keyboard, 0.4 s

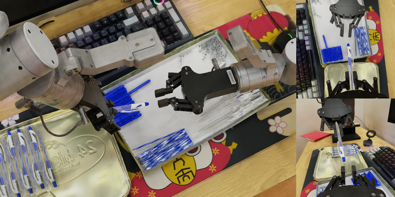R 29 706 315, -96 3 -26, -26 2 96, 14. L -65 652 269, 34 92 17, 40 3 -92, 8. Camera 828, 0 91 40, 100 0 0

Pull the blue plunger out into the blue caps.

R> a5 s5 i1 q4 j1 x1 L> d3 r6 w3 k2 e4 j1 x8
